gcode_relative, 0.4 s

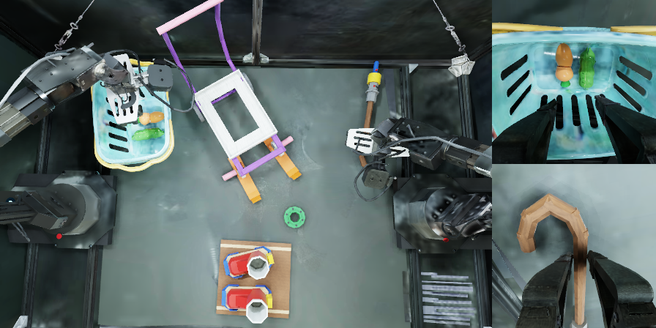R 177 -303 31, 3 -2 -100, 18 98 -1, 14. L 249 280 156, -2 -4 -100, -98 -21 2, 36. Camera 3 7 866, 15 2 -99, 1 -100 -1

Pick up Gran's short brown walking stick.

T1 G91 G1 X-9.2 Y35.9 Z34.7 A4.3 B0.3 C-4.9 S0.0
T2 G91 G1 X-21.4 Y-39.6 Z19.3 A-5.5 B3.1 C7.0 S36.8
